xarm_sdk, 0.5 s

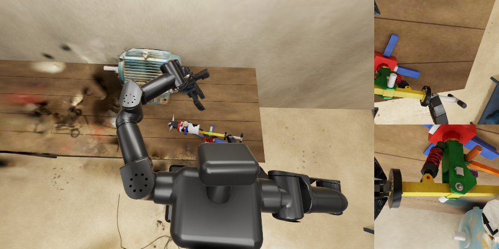R 283 -161 174, 86 31 -41, 38 16 91, 21. L 450 14 266, -38 -59 -72, -89 1 46, 103. Camera 50 92 1179, 29 2 -96, 8 -100 0
right.set_servo_cartesian([283.3, -161.1, 173.9, 114.4, 1.3, 110.6])
right.set_gripper_position(175)
left.set_servo_cartesian([449.6, 13.7, 266.0, 147.2, -31.7, -71.9])
left.set_gripper_position(850)

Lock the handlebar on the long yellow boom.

right.set_servo_cartesian([287.4, -161.4, 180.7, 132.2, -7.5, 105.1])
right.set_gripper_position(0)
left.set_servo_cartesian([449.6, 13.7, 266.1, 147.3, -31.6, -71.9])
